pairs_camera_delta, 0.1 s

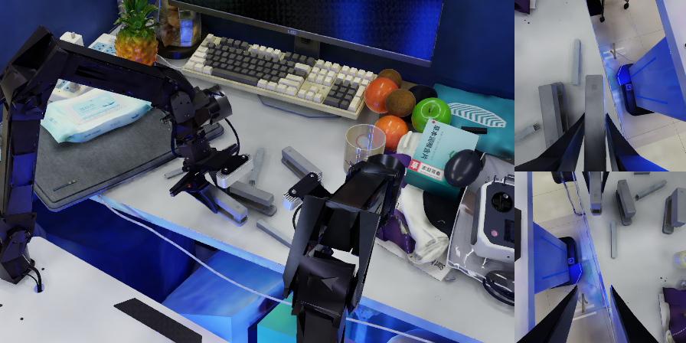R 92 122 1217, -43 35 83, 66 -51 56, 39. L -68 60 1348, 38 86 33, -66 51 -56, 27. Camera 1024, 0 -73 -69

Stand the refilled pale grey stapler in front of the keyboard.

R: rotation rx=+0.0 ry=+0.0 rz=-0.1 grip=+1 | L: position x=+0 y=-1 z=-2 rotation rx=-0.2 ry=+0.6 rz=-0.3 grip=-10
